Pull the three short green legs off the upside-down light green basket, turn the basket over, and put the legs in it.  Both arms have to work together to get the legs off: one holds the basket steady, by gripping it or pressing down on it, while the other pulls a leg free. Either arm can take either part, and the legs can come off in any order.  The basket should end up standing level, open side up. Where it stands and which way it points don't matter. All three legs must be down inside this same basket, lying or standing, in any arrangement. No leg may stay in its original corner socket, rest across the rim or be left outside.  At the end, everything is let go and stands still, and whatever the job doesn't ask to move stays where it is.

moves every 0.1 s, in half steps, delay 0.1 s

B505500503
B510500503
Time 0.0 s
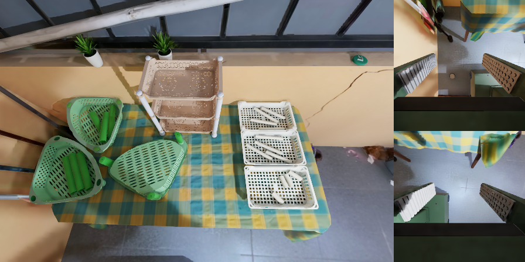C565 R553646167498596527600501504086e562632120 L338641189500595531600501497087e332626133 E500547

B515500504
B518499504
B519499505
B519499505
B519499505
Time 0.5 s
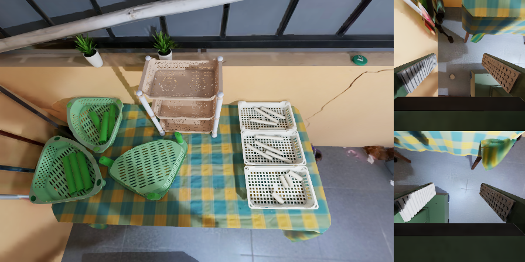C565 R552646173497596527600501505086e561632125 L337641193500595531600501498087e331626136 E500547

B519499505
B519499504
B519498504
B520498505
B520498505
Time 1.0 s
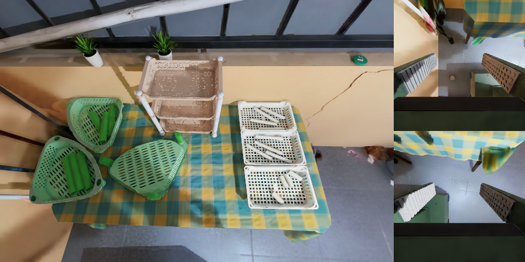C565 R551646180497596527600501506086e561632133 L336641198499595531600501499087e331626141 E500547

B520499505
B519499505
B519499505
B519499504
B519498504
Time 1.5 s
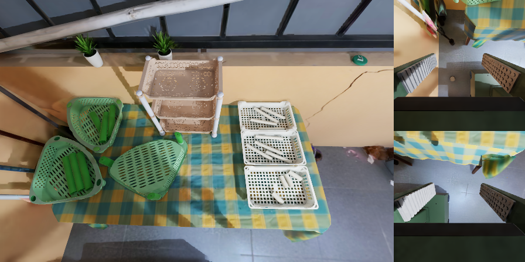C565 R550646188497596527600501507086e560632140 L335641203499595531600501500087e330626146 E500547

B519498504
B519498505
B519499505
B519499505
B520499505
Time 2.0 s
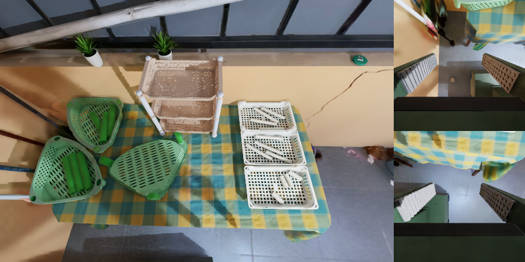C565 R550646195496596527600501508086e560632148 L334641208499595531600501501087e330626151 E500547

B520499505
B520499505
B519499504
B519499504
B519499505
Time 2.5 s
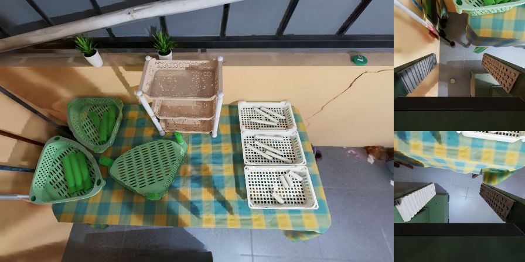C565 R548646203496596527600501509086e559632155 L333641213498595531600501502087e329626156 E500547

B519499505
B519499505
B519499505
B519499504
B519499504
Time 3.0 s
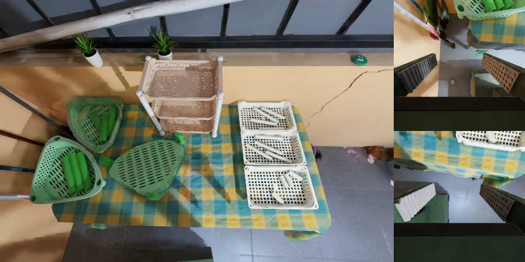C565 R547646210496596527599501510086e559632163 L331641218498595531600501504087e329626161 E500547

B520499505
B520499505
B520499505
B519500504
B519500505
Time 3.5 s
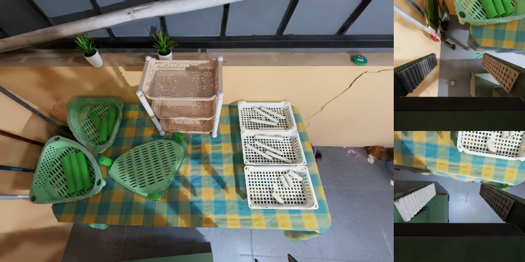C565 R546646217496596527599501511086e558632170 L330641223498595531600501505087e328626166 E500547

B519500505
B519500504
B519500504
B519500505
B519500505
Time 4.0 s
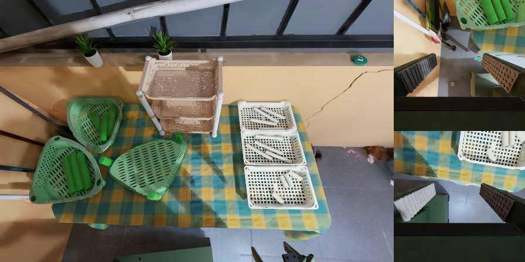C565 R545646224495596527599501512086e558632177 L329641228497595531600501506087e328626171 E500547

B520500505
B520500505
B520500504
B519500504
B519500505
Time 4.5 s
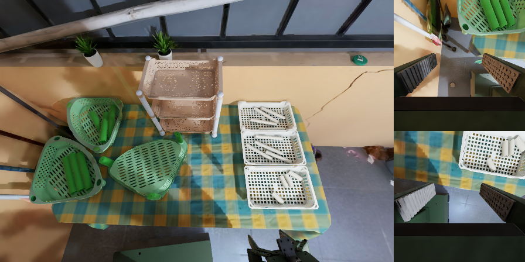C565 R544646232495596527599501513086e557632185 L328641233497595531600501507087e327626175 E500547

B519500505
B519500505
B520500505
B520500505
B520500505
